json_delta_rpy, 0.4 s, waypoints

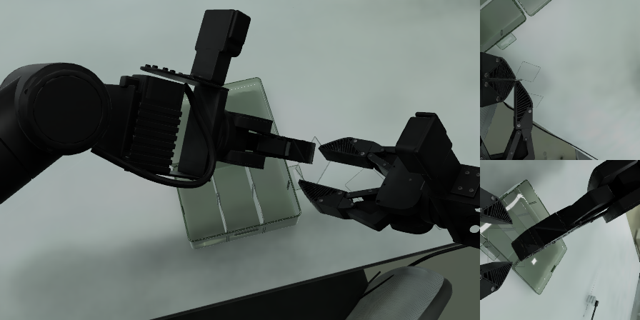R 395 -146 143, 58 58 -58, 71 -71 0, 49. L 413 -130 161, 1 -70 -71, -57 -58 57, 1. Camera 149 19 845, 37 -9 -93, -24 -97 0

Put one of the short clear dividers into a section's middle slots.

{"right": {"position": {"x": -4.1, "y": -4.6, "z": 4.5}, "grip": 0.61}, "left": {"position": {"x": -0.2, "y": 0.6, "z": -1.1}, "rotation": {"roll": 0.0, "pitch": 0.0, "yaw": 0.1}, "grip": 0.00}}
